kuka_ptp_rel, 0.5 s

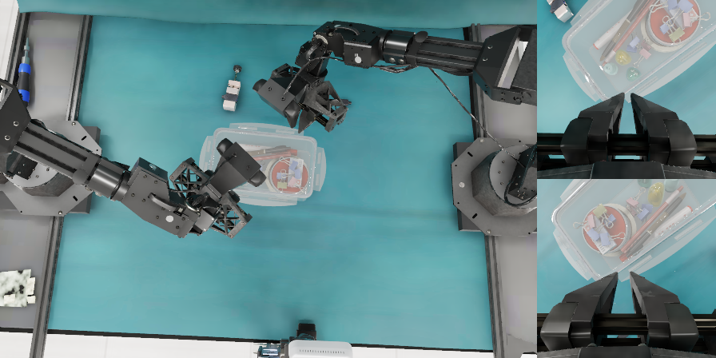R joints -24 19 6 29 68 -83, 85 -39 105, -42 17 -89, 64 75 -16, 13. L joints -22 8 21 30 64 -83, -49 96 111, 42 -17 -89, -65 -75 -16, 7. Camera -237 -1 969, 24 1 -97, 4 -100 0

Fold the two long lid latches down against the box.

R: PTP_REL {A1 -0.16, A2 11.16, A3 -16.59, A4 1.35, A5 11.39, A6 1.28}
R: GRIP(1.1)
L: PTP_REL {A1 -0.35, A2 10.41, A3 -13.48, A4 1.31, A5 9.32, A6 0.58}
L: GRIP(6.1)
